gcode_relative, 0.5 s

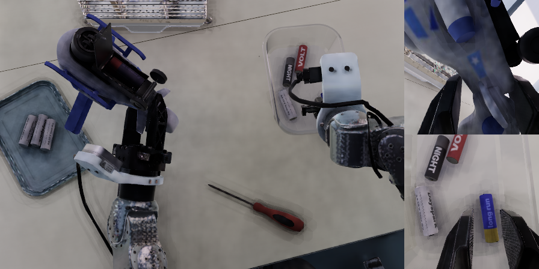R 327 -202 29, 60 -21 -77, -17 -98 13, 24. L 351 65 115, 89 -31 34, -46 -58 67, 40. Camera 87 50 700, 33 -7 -94, -22 -98 0

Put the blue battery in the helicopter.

T1 G91 G1 X2.5 Y-2.0 Z-13.2 A0.0 B0.0 C0.0 S25.1
T2 G91 G1 X0.0 Y0.0 Z0.0 A0.0 B0.0 C0.0 S0.0
